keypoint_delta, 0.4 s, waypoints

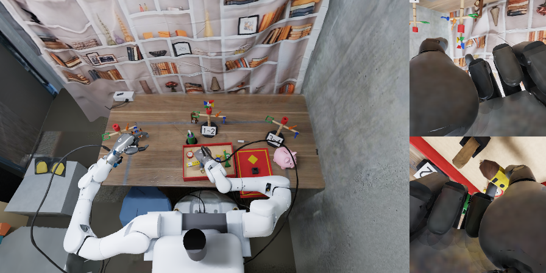R -59 1280 513, 3 100 5, 20 4 -98, 21, tips -35 -149 232, -35 -178 232, -9 -140 134, 11 -142 126, 27 -153 114. L -336 1089 558, 77 59 26, -2 -39 92, 36, tips -41 147 228, -41 192 229, -13 148 138, 9 151 137, 24 157 120. Camera 1416, -2 88 47, 100 2 0

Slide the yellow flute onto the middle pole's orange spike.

R524393542550472558547480602 L500500500500500500500500500i500500500
